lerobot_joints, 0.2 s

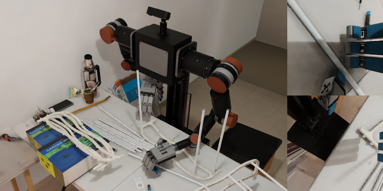R joints 80 -96 -17 87 -77 -79 -102, 43 -25 97, -23 -8 -97, -97 8 22, 142, tips -102 -34 149, -165 -202 126, -134 -218 125, -105 -236 124. L joints -71 -86 -91 91 -119 -27 -56, 432 307 15, 2 5 -100, 99 11 2, 12, tips -99 72 131, -85 93 119, -60 108 118, -32 120 109. Camera 1417 1106 1380, -62 -55 -56, -67 75 0
{"right_j1.pos": 79.8, "right_j2.pos": -96.5, "right_j3.pos": -16.5, "right_j4.pos": 86.9, "right_j5.pos": -76.8, "right_j6.pos": -78.5, "right_j7.pos": -102.2, "right_grip.pos": 100, "right_thumb_x.pos": -101.7, "right_thumb_y.pos": -34.1, "right_thumb_z.pos": 149.3, "right_index_x.pos": -165.4, "right_index_y.pos": -202.4, "right_index_z.pos": 125.5, "right_middle_x.pos": -134.4, "right_middle_y.pos": -218.5, "right_middle_z.pos": 125.2, "right_ring_x.pos": -104.6, "right_ring_y.pos": -235.7, "right_ring_z.pos": 123.5, "left_j1.pos": -70.7, "left_j2.pos": -85.7, "left_j3.pos": -90.9, "left_j4.pos": 90.7, "left_j5.pos": -118.5, "left_j6.pos": -26.7, "left_j7.pos": -55.6, "left_grip.pos": 8, "left_thumb_x.pos": -98.7, "left_thumb_y.pos": 72.2, "left_thumb_z.pos": 131.1, "left_index_x.pos": -85.1, "left_index_y.pos": 92.6, "left_index_z.pos": 119.5, "left_middle_x.pos": -59.7, "left_middle_y.pos": 108.2, "left_middle_z.pos": 117.7, "left_ring_x.pos": -32.5, "left_ring_y.pos": 120.0, "left_ring_z.pos": 108.9}

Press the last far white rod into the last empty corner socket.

{"right_j1.pos": 79.8, "right_j2.pos": -96.5, "right_j3.pos": -16.5, "right_j4.pos": 86.9, "right_j5.pos": -76.8, "right_j6.pos": -78.5, "right_j7.pos": -102.2, "right_grip.pos": 100, "right_thumb_x.pos": -101.8, "right_thumb_y.pos": -34.5, "right_thumb_z.pos": 149.2, "right_index_x.pos": -165.8, "right_index_y.pos": -203.0, "right_index_z.pos": 125.1, "right_middle_x.pos": -134.8, "right_middle_y.pos": -219.1, "right_middle_z.pos": 124.7, "right_ring_x.pos": -104.7, "right_ring_y.pos": -235.9, "right_ring_z.pos": 123.4, "left_j1.pos": -70.7, "left_j2.pos": -85.8, "left_j3.pos": -90.9, "left_j4.pos": 90.7, "left_j5.pos": -118.5, "left_j6.pos": -26.7, "left_j7.pos": -55.5, "left_grip.pos": 10, "left_thumb_x.pos": -98.7, "left_thumb_y.pos": 72.3, "left_thumb_z.pos": 131.0, "left_index_x.pos": -85.0, "left_index_y.pos": 92.5, "left_index_z.pos": 119.3, "left_middle_x.pos": -59.4, "left_middle_y.pos": 107.8, "left_middle_z.pos": 117.3, "left_ring_x.pos": -32.3, "left_ring_y.pos": 119.7, "left_ring_z.pos": 108.5}
